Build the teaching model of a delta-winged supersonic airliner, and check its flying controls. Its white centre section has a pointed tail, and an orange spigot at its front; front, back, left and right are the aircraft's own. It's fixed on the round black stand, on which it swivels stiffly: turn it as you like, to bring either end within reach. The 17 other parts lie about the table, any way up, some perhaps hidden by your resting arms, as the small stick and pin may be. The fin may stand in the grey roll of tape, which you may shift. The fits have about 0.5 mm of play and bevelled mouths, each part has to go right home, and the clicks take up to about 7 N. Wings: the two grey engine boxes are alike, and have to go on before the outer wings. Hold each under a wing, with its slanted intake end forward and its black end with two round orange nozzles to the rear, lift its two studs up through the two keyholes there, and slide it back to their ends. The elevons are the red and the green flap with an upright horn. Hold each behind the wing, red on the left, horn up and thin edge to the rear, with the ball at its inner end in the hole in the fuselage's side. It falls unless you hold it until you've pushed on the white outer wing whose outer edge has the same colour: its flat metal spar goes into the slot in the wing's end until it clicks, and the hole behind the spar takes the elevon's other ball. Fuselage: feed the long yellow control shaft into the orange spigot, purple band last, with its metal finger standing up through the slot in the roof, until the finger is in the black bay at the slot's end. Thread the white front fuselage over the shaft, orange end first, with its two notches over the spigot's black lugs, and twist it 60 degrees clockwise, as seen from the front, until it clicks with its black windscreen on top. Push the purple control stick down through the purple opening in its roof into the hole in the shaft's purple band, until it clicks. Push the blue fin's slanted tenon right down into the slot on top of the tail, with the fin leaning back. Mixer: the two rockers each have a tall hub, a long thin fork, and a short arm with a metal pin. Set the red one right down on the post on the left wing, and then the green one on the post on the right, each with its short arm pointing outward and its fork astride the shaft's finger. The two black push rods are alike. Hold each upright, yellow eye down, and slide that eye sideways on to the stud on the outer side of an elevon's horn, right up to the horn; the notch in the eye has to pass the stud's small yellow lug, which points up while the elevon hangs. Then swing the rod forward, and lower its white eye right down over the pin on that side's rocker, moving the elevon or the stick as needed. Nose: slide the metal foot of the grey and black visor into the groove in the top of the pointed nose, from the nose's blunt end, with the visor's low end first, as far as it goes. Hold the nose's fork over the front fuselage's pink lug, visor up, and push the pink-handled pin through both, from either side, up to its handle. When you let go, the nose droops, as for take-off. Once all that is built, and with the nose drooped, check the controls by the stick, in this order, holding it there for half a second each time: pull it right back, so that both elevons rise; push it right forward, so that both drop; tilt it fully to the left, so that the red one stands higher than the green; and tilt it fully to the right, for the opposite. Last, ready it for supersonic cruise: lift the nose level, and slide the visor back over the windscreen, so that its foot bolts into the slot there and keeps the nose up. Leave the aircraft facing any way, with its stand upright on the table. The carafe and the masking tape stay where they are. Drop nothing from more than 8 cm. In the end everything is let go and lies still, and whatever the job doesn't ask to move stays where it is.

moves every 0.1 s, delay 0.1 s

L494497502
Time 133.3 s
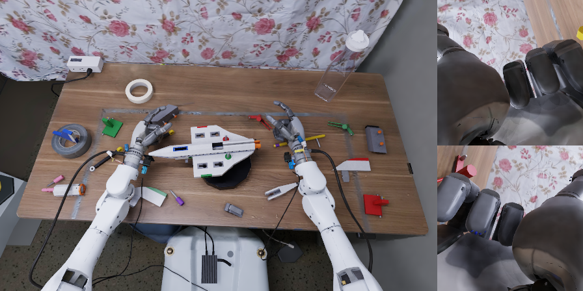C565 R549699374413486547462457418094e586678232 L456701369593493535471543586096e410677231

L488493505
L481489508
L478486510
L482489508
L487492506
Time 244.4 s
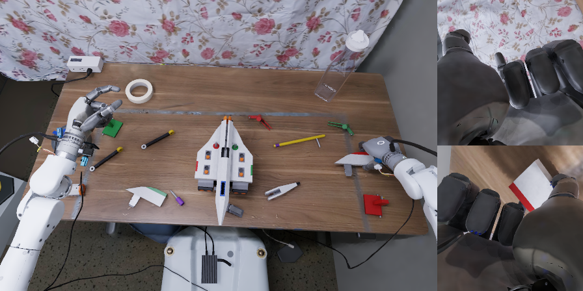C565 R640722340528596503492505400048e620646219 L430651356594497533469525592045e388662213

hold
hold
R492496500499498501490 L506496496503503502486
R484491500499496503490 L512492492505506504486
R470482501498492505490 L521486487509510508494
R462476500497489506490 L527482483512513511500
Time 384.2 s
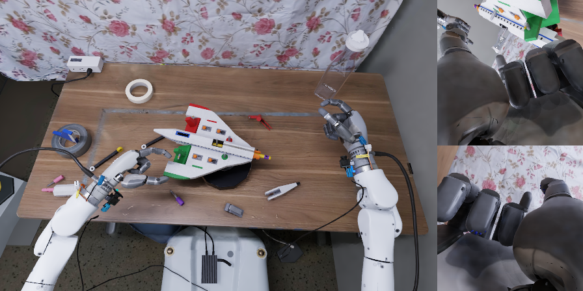C565 R579656355413488547458471414019e590679209 L456681315586551501502494600055e394665195

R503493505 L428523500502496523500
R501497502 L428523500502496523500
L428522499501496524500
L429521499500496523500
L429519499499496523500
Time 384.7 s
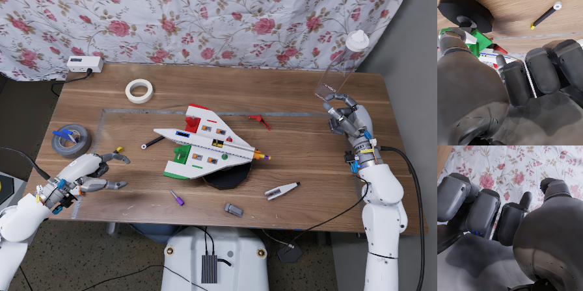C565 R579655356413489548457472414019e592678211 L421693315558581508499491600055e386655193

L429520498498496522500
L430519498497497522500
L430520497496497522500
L432520498496497521500
L435521497496497520500
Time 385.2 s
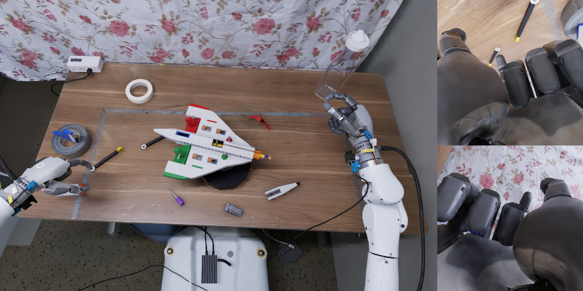C565 R579655357413489548457472414019e592678211 L387705313521598504497496600055e381649196

L444521498496497517500
L453519499496498514500
L470521500498499509500
L484524501499499504500
L495521500
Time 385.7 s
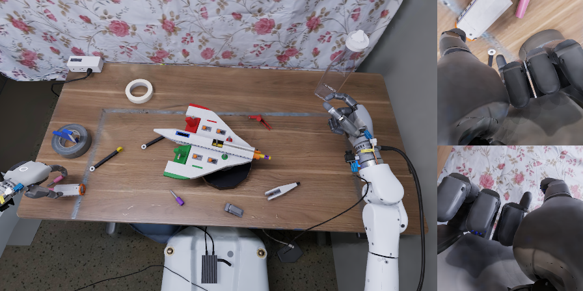C565 R579655357413489548457472414019e592678211 L367717313500600500494500600055e379646200

L499516501
L501507502
L501502501
hold
hold
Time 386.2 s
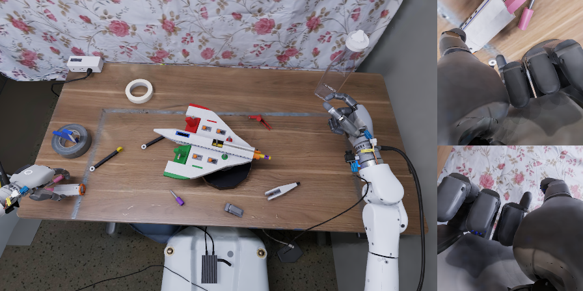C565 R579655357413489548457472414019e592678211 L367721313500600499494501600055e380647202

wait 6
L499508501
L498516501501501501500
L498523499
L499525499
L499521499
L500516500
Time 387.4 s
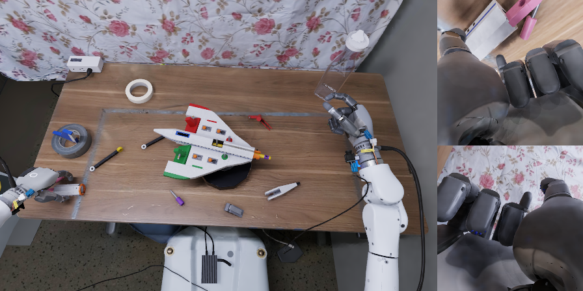C565 R579655357413489548457472414019e592678211 L366730313498600500495500600055e380649204

L500507500500500500460
L501503500500500500460
L500501500500500500466
L500501500500500500466
L500500500500499500466
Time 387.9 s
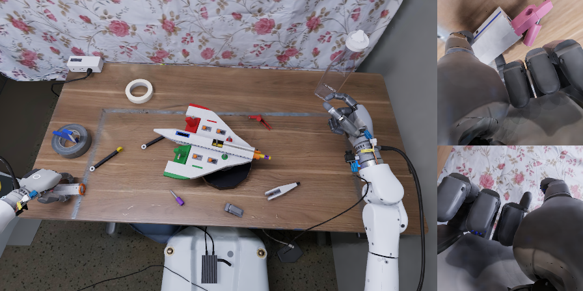C565 R579655357413489548457472414019e592678211 L366732313498600501495499600037e381650205

L500497499
L500494499
L500485499
L499478500
L498475500
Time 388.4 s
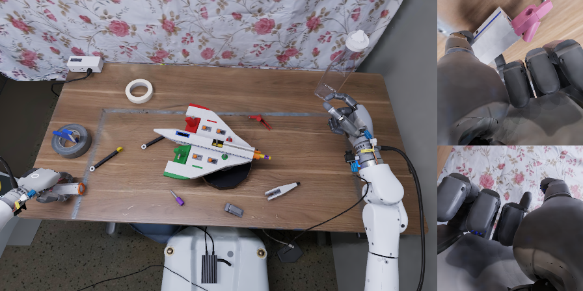C565 R579655357413489548457472414019e592678211 L366727313499600500494500600037e380649203

L498476500
L499486499
L499494500
hold
hold
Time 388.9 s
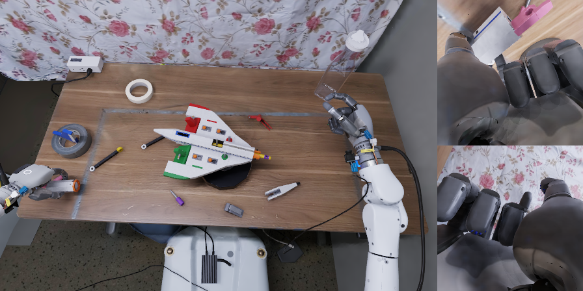C565 R579655357413489548457472414019e591678211 L366721313499600501494499600037e379647201

hold
R493500496500497501539 L507496501500501497490
R485500492501495503539 L515492502501501494490
R473500486502492505520 L526486504503501489490
R464501480501490507500 L535481505504502486490
R452501474501487509500 L546474506505502482490
